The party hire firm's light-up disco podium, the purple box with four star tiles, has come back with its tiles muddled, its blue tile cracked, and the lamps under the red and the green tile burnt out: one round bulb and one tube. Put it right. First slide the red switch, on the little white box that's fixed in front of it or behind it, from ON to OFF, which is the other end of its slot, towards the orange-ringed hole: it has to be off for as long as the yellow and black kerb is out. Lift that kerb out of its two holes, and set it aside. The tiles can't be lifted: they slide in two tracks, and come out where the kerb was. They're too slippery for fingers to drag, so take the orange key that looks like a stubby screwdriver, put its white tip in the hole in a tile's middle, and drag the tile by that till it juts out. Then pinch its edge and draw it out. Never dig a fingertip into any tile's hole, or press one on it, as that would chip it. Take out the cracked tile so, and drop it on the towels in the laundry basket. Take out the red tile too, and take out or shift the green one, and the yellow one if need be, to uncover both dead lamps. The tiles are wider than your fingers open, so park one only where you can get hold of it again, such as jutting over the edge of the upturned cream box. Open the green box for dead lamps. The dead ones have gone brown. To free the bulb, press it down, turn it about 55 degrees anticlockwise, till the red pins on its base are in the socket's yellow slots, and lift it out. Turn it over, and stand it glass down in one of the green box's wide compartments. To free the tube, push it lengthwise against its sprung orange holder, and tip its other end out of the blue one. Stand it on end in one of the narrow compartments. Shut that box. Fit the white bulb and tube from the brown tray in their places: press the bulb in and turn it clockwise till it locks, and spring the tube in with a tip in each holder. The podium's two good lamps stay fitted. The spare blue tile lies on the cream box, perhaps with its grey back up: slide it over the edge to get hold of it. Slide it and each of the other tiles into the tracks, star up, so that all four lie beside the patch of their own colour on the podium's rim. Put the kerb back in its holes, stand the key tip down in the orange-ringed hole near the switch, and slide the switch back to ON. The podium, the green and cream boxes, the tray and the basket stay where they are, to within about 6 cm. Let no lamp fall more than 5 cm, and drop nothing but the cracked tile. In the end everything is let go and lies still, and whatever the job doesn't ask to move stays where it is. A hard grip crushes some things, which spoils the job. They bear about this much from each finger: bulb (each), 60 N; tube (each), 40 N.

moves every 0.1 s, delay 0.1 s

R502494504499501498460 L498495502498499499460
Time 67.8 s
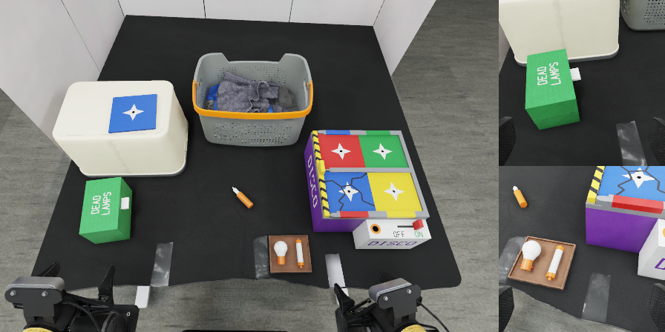C560 R560667280477564573597507525100 L420653284501547588599510494100

R503487509499502496460 L497490505496498498460
R510480522495505492460 L493482514491494497460
R515475534492507490464 L491476523487491496460
R524477545490508490477 L490475535484489497460
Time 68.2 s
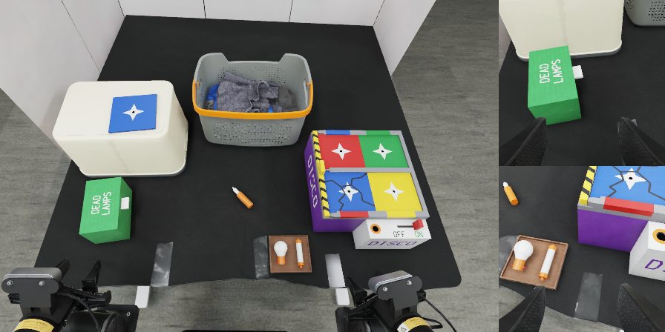C560 R562664284483569570598502521046 L419650286498554584600508497045

R531481552488508490492 L490475542484488497465
R540489552488508492500 L493480551485487498480
R535495538492506495500 L496486537492491499500
R541498539492504497500 L497489540492490500500
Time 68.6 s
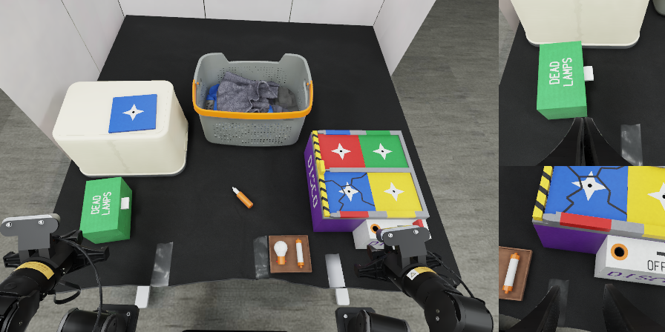C560 R573660297498580559599495511031 L417644299490570571600507507000

R550504540490504499500 L498496548490488503500
R563511542489506499500 L502502561487487504500
R571518534490506500500 L505519562486486506500
R574523528491506501500 L507532560485486508500
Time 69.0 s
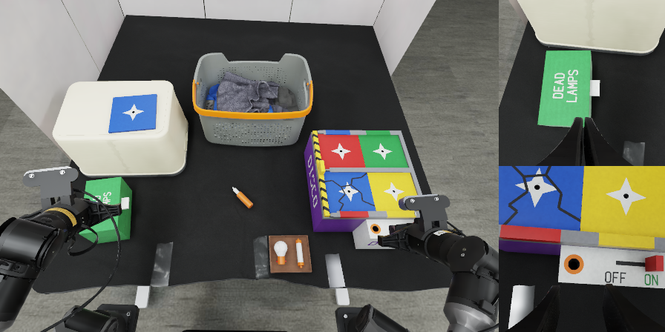C560 R590663308501588548600496505031 L418644316479578559598513518000

R563524517493505503500 L508549551483487512500
R552524510495504503500 L508561544482489514500
R531516505498503502500 L506568530482491517500
R517509503 L505571521482492518500
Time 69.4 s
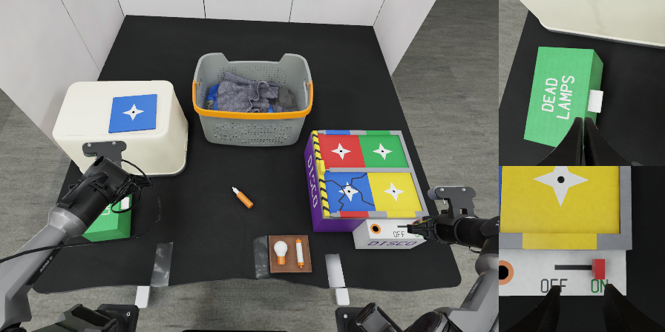C560 R610672312499592538600501500031 L421664332460584536591533525000

R508503503 L502572511483494519500
R505501503 L501572505484496519500
R503501503 L498557499487498515500
R503501503 L497544497490499512500
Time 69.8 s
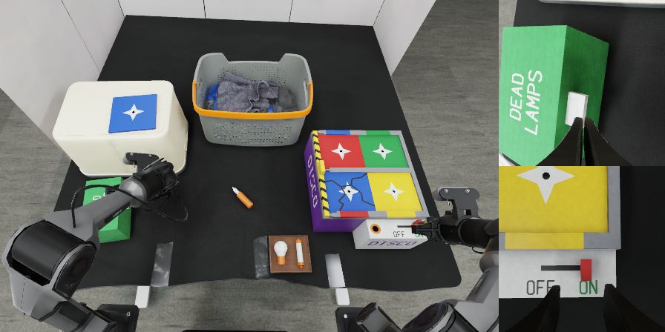C560 R612673312500592538600500499031 L421689335441579516580556520000

R503501503 L498523498495499507500
R503500502 L499510499498499504500
R502499501 L500502501
R502499501
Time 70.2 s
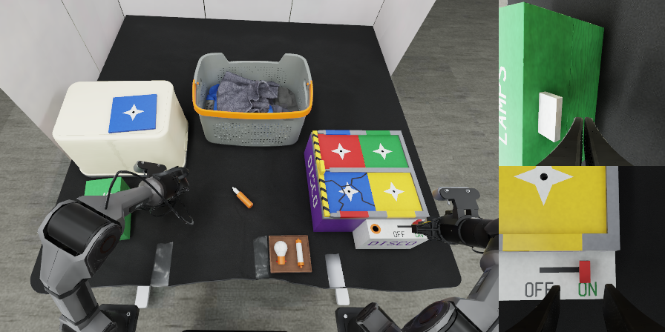C560 R612674313499592538600501499031 L420698334435575510576564516000

hold
hold
hold
hold
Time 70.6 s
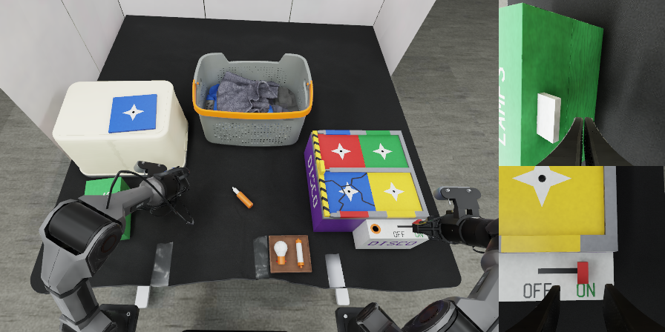C560 R613673313500592539600501499031 L421698334434575510575564516000

hold
hold
hold
hold
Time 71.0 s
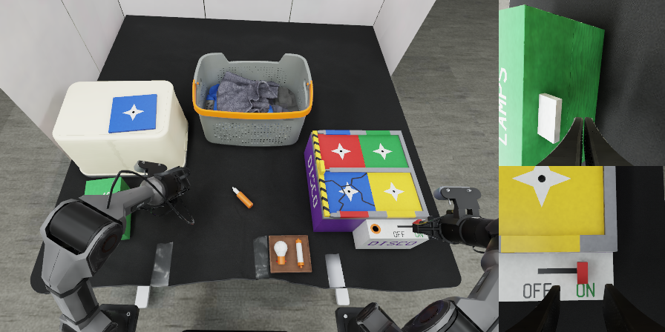C560 R613673313500592539600501499031 L420697334434574510575564517000

R499505502 L496504500
R498510504499499501500 L492508500
R498520509 L485515500
R497529512499499501500 L479523500
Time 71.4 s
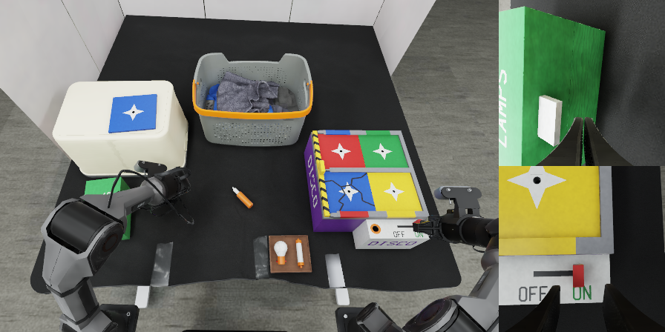C560 R614675314500592539600501498031 L420698334433574511574565517000

R496527510 L480522500
R496521507 L485517500
R496512504 L492508500
R496507501 L496501499
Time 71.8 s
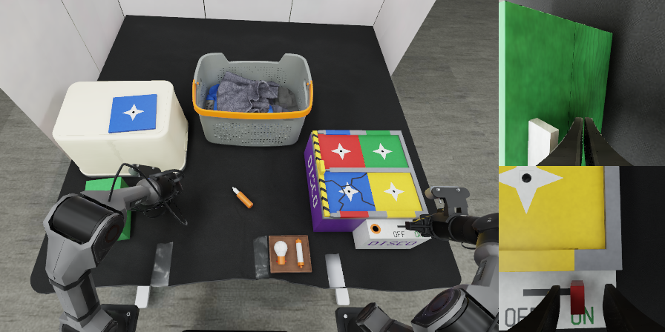C560 R614682317500592539600501498031 L414704335433574511574565517000

R490504499 L497490498500500498500
R485504498 L497480497501500497500
R474503497 L493470496500500496500
R467501497 L489465494500499496500
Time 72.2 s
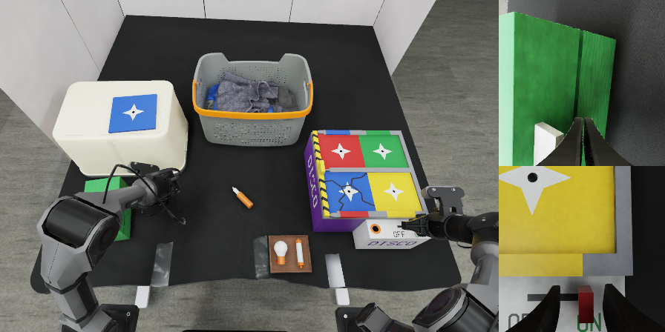C560 R611683318499592538600501499031 L414700336435575513576563517000

R464500496 L484464492499499496500
R461500496 L482465493499499496500
R467500496 L479467493500499496500
R474500496 L476470493500500496500
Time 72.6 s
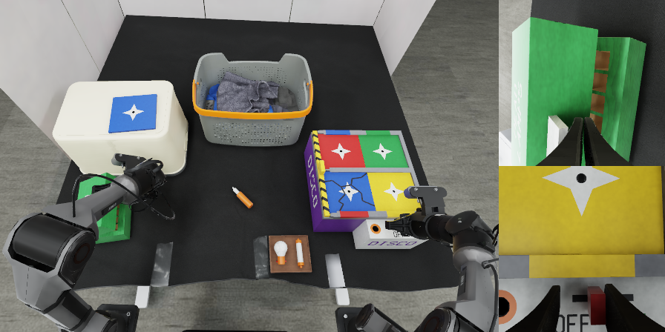C560 R602683318500592538600500499031 L409689335437577512578561517000

R484500496 L473473492500500495500
R489500496 L470476492500500495500
R489500496 L468481492501500495500
R489500496 L467484492501501495500
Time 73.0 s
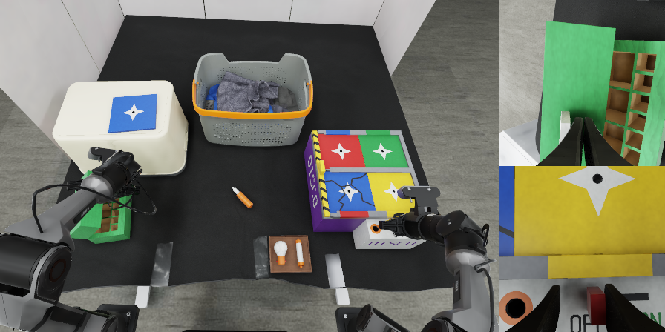C560 R600683318502592538600499498031 L399680333440579511580558518000

R490500496 L466490494502501495500
R492499497500499502500 L466494494502502495500
R499499497 L466500494502502495500
R506500498 L466503494502502495500
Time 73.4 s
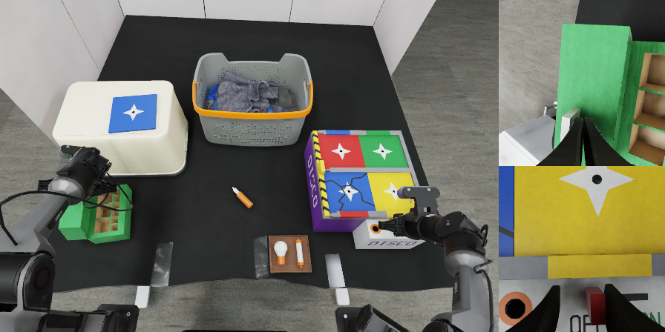C560 R600683318503592539600498498031 L387676331443581511581555519000

R508499498 L468508494502502495500
R509499498 L470511495502502495500
R509493497 L480509498502502496500
R508486496 L488507499502502497500
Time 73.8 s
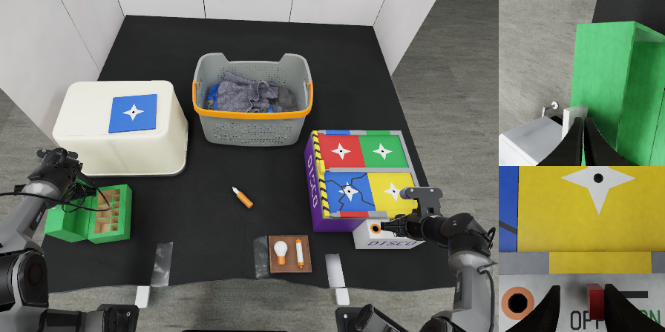C560 R600682317499592539600501499031 L376678329446583511584552519000

R506476494 L496506500501502497500
R506469492 L499505501
R507474492 L503502501
R507482493 L505498502
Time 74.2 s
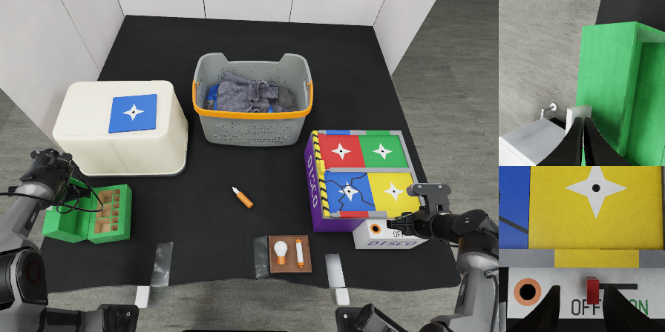C560 R600675316497592539600503500031 L374678328447584512584550518000

R507492495 L511491502
R507496496 L516483501
R507498497499502498500 L515482501
R508498498500502498500 L512486501
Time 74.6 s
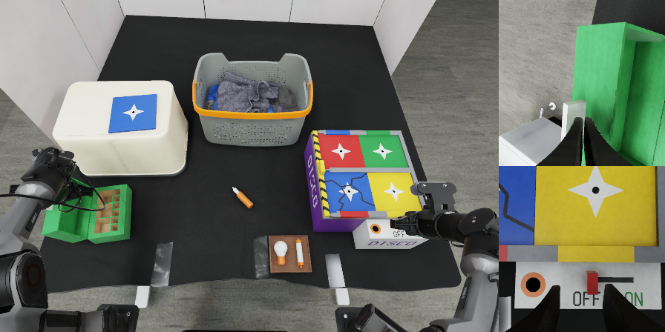C560 R599672315497592539600503501031 L376676328448585512585550518000

R508498498500502498500 L507492501
R507498498 L504496501
R506498499 L503497502
R504498499 L503497502
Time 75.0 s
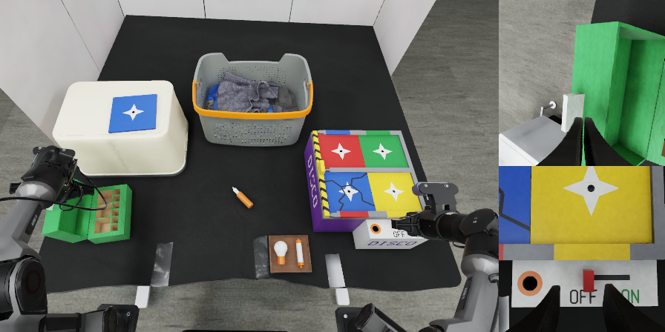C560 R600672315498592539600502499031 L378674328448585511585550518000

R503499500 L503497502
L503497502
L502498502
L501499502
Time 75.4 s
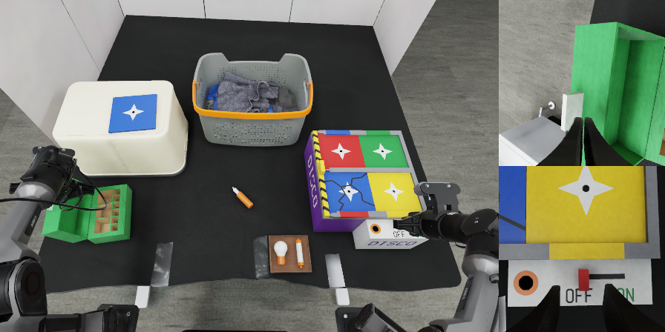C560 R601672315499592539600501499031 L378673328448585512585549518000

L501499502
hold
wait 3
R501490511502500498505 L505494497501503501534
R502479521504499497505 L510487494502506502534
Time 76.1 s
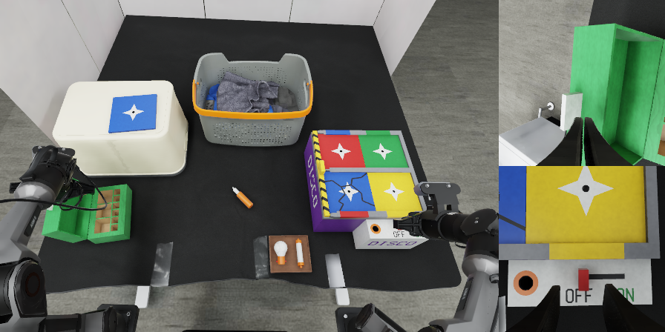C560 R602671315500592539600501499032 L379673328449585513585549518005

R493471540504499498500 L526486506498520501523
R482469554503499500500 L539489519493531500505
R466479559500499503500 L551497529488540500500
R455488558497500505500 L557502535485543500500
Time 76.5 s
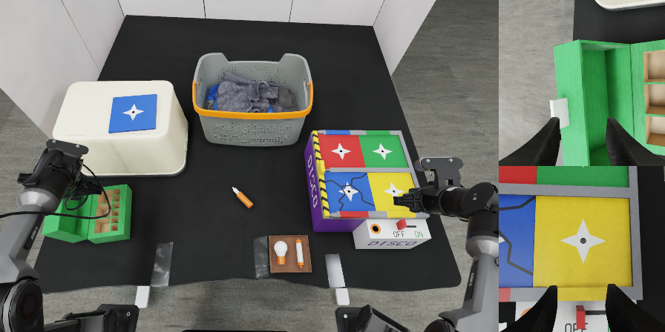C560 R600661329503590544600497500035 L388668332453585524587549496034

R443499551495501505500 L561510535483544501500
R437505546494501504500 L563516533481544502500
R431513536493501503500 L566520529481544502500
R428519529492502502500 L568521526482545503500
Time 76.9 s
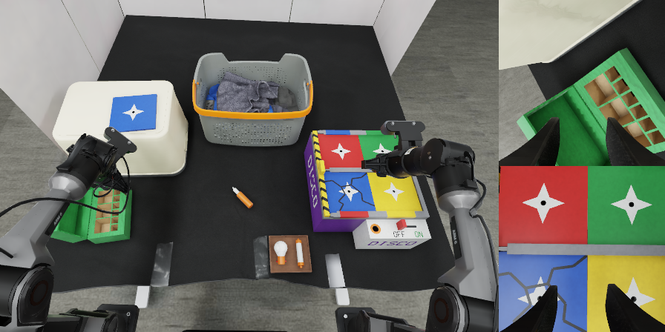C560 R582658348498591542600502501035 L410670343466589530571545446034

R429526518491502501500 L570523522483545503500
R432530510490502500500 L572524520483544503500
R451527502492501499500 L574525515484544504500
R467523497493501498500 L575526511485543504500
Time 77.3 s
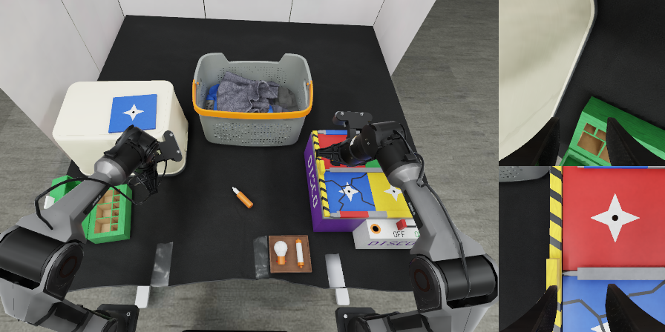C560 R559666355497594533600503500035 L435676350478593529531535411034

R484514496496501498500 L575527506486543504500
R494508498 L576528503487542504500
R498505499 L575528498488541503500
R498504499 L575529495489541503500
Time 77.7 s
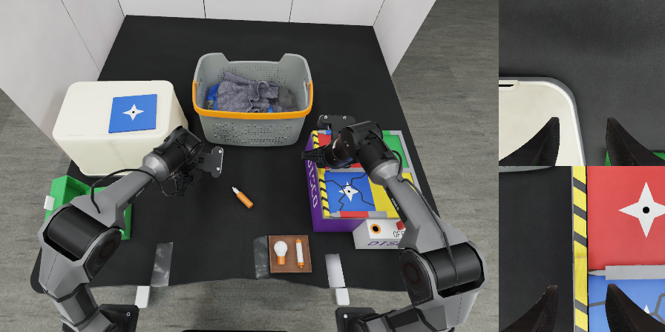C560 R553669355499595530600502498035 L461684352488596524483522404034

R498504499 L575528492491540503500
R498505499 L575528491492539503500
R498504499 L564528489493534503500
R499502499 L553529487493528503500
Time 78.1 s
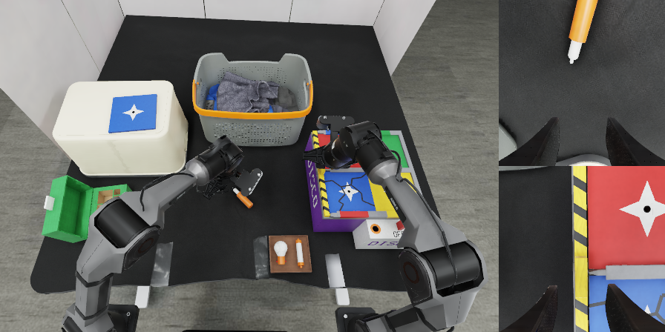C560 R553670354499596530600502498035 L486692349496598519441513420034

L530525488494518503500
L513519491495509503500
L502512494497504502500
L498507497
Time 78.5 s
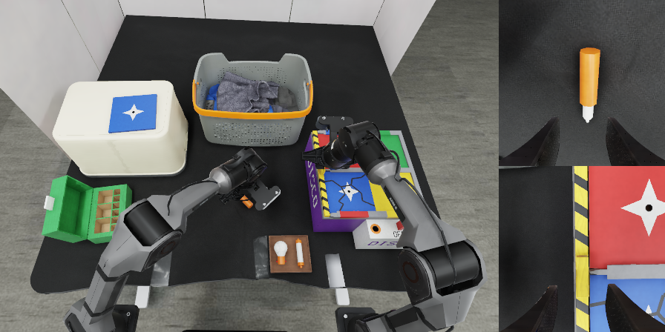C560 R553670354499596529600501498035 L498699345497599515425508434034

L497505498
L496505499
L496505499
L496505499
L497505498
L498504499
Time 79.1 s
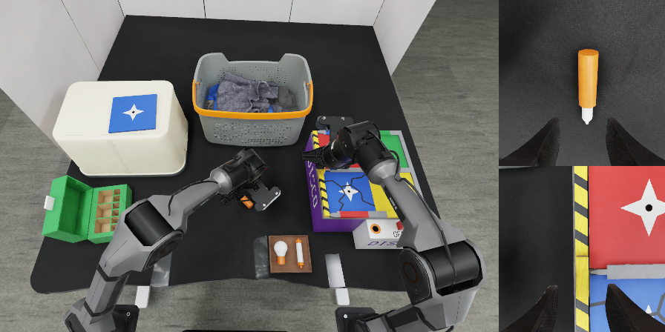C560 R553670354499596529600501498035 L497699344497599515424507435034

L498503499
L499502500
hold
hold
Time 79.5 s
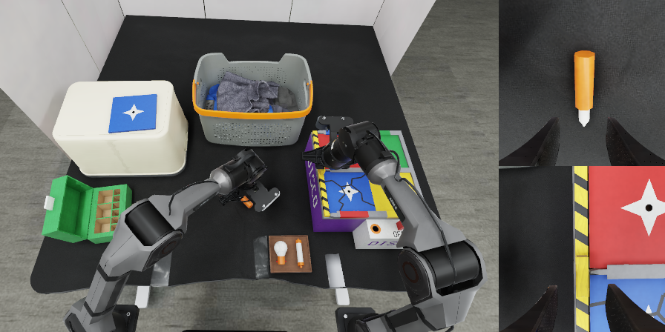C560 R553670354499596529600501498035 L497700344496599514424506435034

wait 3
R501506502 L499505502
R502511503 L497510503500499500500
R502517505 L496518504
R501520507 L497522505
R501519508 L499522505
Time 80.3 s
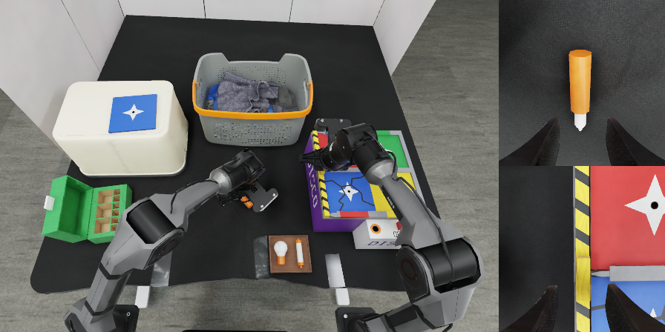C560 R553674354499596528600501499035 L496704345495599513425505434034

R502515508 L499517504501499500500
R502510507 L499513504
R502507505 L499510504
R502506504 L499509504
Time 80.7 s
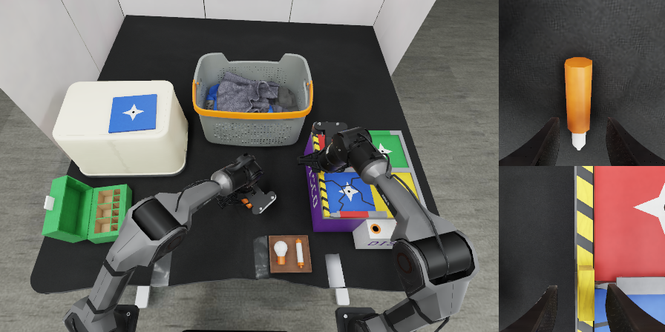C560 R552678356499596528600501499035 L495710345495599512425505434034

R503506504 L499509503
R503506504 L499509503
R503505504 L499508503
R502503503 L499506503
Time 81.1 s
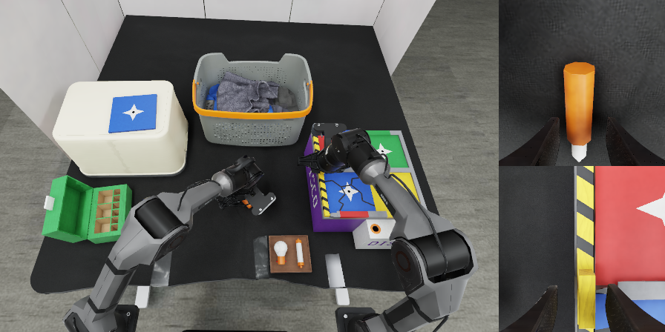C560 R553680356499596528600501499035 L495713346496599512425505434034

R502502503 L499504503
R503501502 L499502503
R502501502 L499501503
R502501503 L499501503
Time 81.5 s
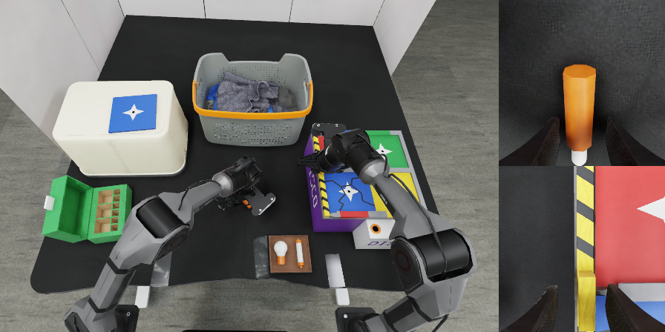C560 R553680357499596528600501499035 L495714346496599512425505434034

R502501502 L499501503
R502501501501501500491 L499501502501499501491
R501500500500501500491 L499501502501499501491
R500500500500500500482 L499501502501500500482
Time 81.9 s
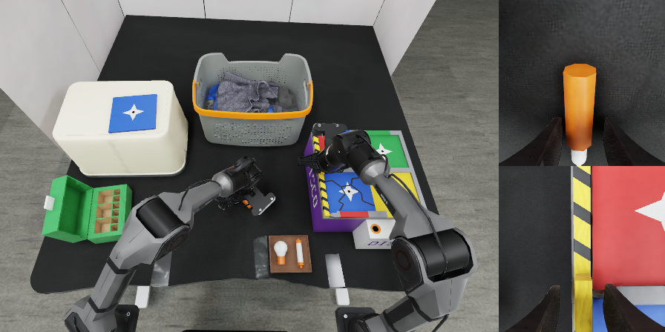C560 R553681357499596529600501499029 L495714346495599513426505433028

R500499500500500500483 L500501501500500500484
R500499500500500500486 L500501501500500500487
R500499500500500500490 L500501500500500500488
R500499500500500500491 L500500500500500500492
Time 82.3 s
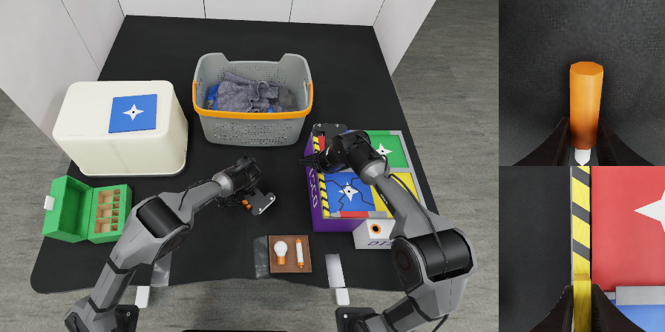C560 R553681357499596529600501499011 L495714346495599513426505433018

R500499500500500500495 L500500500500500500492
R500499500500500500495 L500501500500500500492
R500499500500500500495
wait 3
R499494500 L500496500
R498488500 L501491500
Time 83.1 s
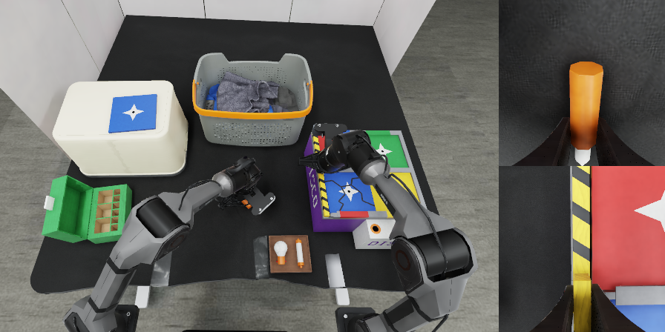C560 R553681357499596529600501499011 L495714346495599513426505433018

R498479500 L500479501501500499490
R498472499 L499467502502499498490
R498474499 L489449510508491493490
R498479498 L479434518513484489490
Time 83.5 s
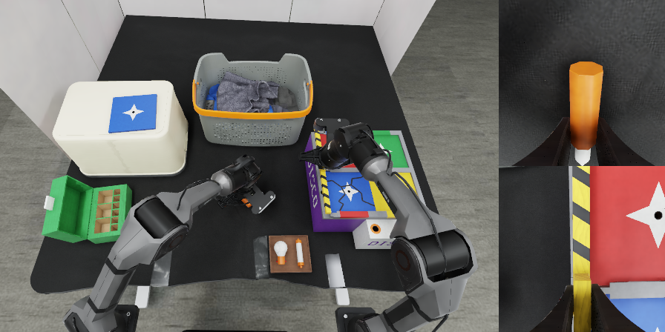C560 R554675358500596528600501498011 L495710347496599515427507432018

R502485497 L469430528518476484490
R506489498502500501490 L464431536522471480490
R521486497503503501490 L461433538524469477490
R535483495504506502490 L460433537525469476490
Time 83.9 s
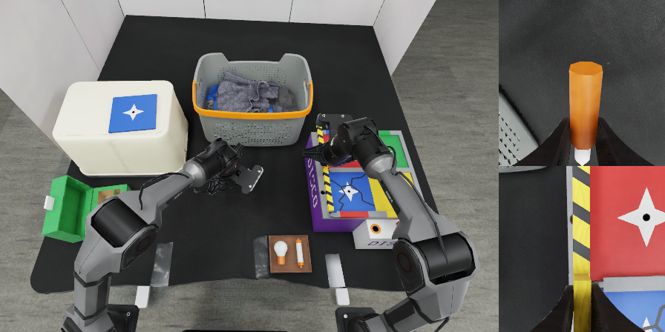C560 R555672357500596529600500497011 L485690357507594533451532419018

R548479491506508502490 L460432534525470474490
R554477488507509501490 L459430532525471472490
R555475486509510501490 L457429528526473470490
R555474485510510501490 L455427524526474469490
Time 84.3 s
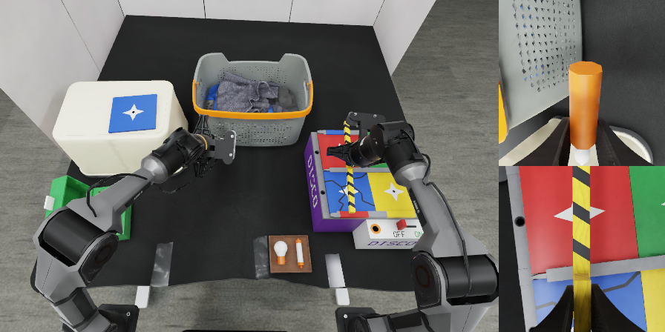C560 R572665354504594533599501486011 L472671370515579560494561421018

R554476482510511500490 L454427518526476467490
R554477480509511499490 L453427513526477465490
R554485478507511498490 L452430505526479463490
R554492476506512498490 L451433499526481461490
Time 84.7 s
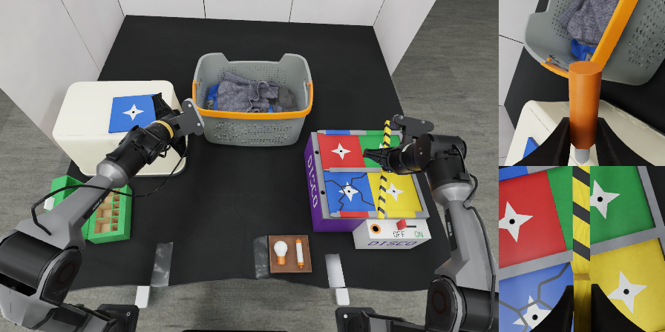C560 R592658347510591540596502472011 L457651378518554582540573444018

R551508475501512499490 L452444491523484458490
R548520476497511501490 L453454486522487457490
R540533478493509503490 L457475481517490454490
R534542481491508505490 L460490477513493452490
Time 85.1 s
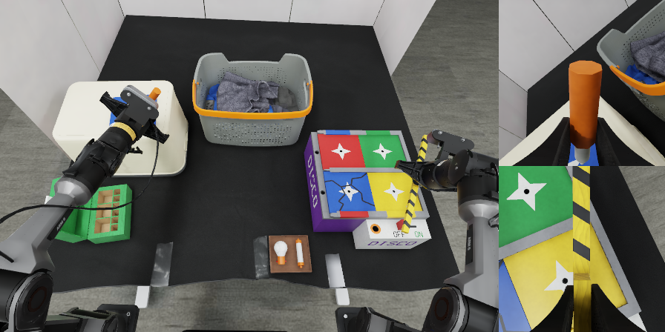C560 R610661337517591537591500458011 L439636378517526595579554471018

R522541489491505505490 L470512479506496456490
R514535494492503505490 L478526482500498461490
R506520499496501503490 L488521488499499474490
R501510501 L495513494499500485490
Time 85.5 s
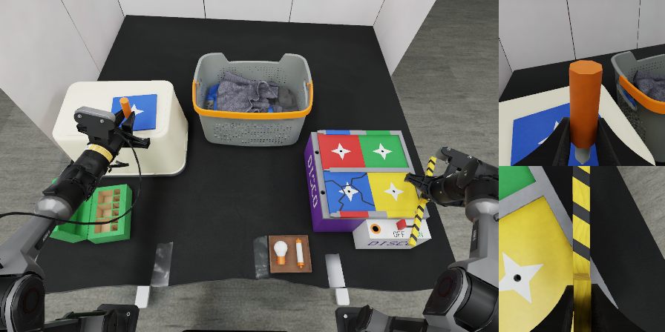C560 R617673332514596526588500452011 L427642373518515597597511480018

R499504502 L500502498500501494490
R498503502 L502496499502501498490
R498503502 L502494499
R498503502 L501494499
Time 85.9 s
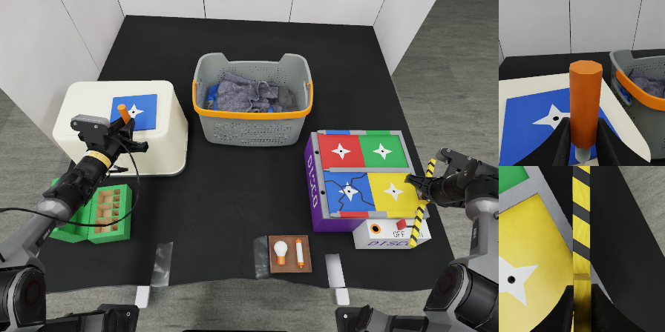C560 R618674332514596525588500452011 L426645372519516597598502480018

R499503502 L501494499
R499502501 L501494499
L500495499
L500495499
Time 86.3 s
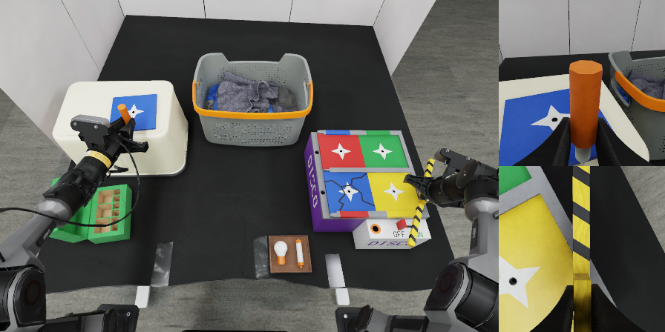C560 R618674332513596526588501452011 L426645372520515597598502480017

L500496499
L500496500
L500497500
L500498500
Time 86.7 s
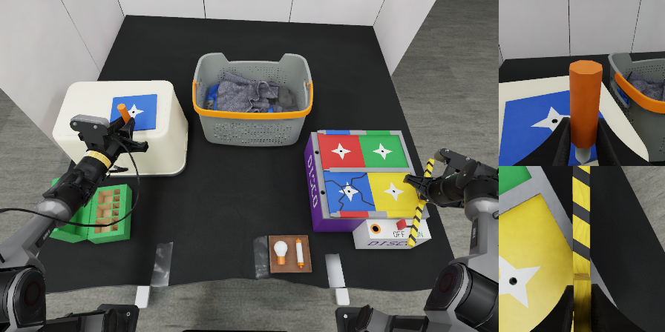C560 R618675332513596526588501452011 L426645372520515597598502480017

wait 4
R501504500 L499499505
R501508501500500501490 L497499510
R501510501 L492499522500502500490
R502510501501499501490 L487502531
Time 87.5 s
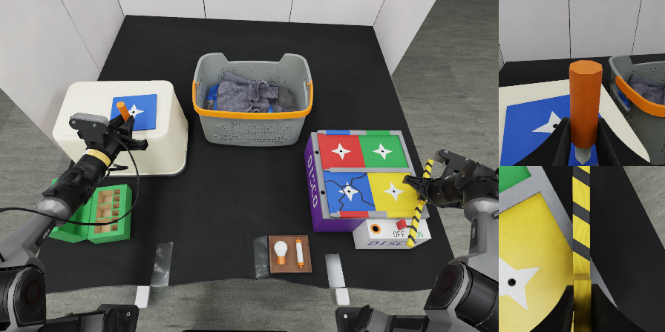C560 R617676332512596525588501452011 L426643373520514597598502480018

R502506500 L485505536500503500490
R502502500 L486507537500503500490
L491510531
L496513523
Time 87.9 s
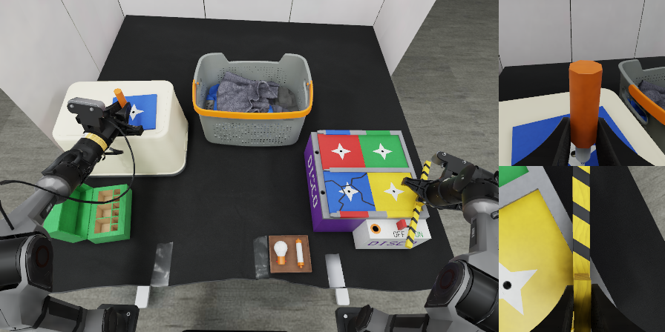C560 R618678332511596526588502453011 L422644385522513597597503478018

R501500500500501500526 L500512514
R501500500500501500526 L501510509
R501500500500501500519 L501505506
L501502504
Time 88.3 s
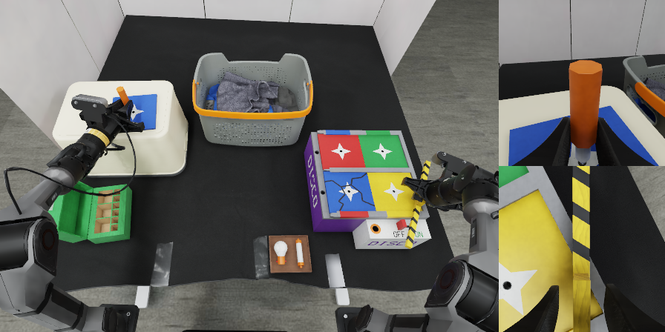C560 R618678332511596526588502453034 L421648389522514596597502477018

L501501503
L501501503
R500494499 L500501503
R500487498 L500501503
R499477496 L500502502
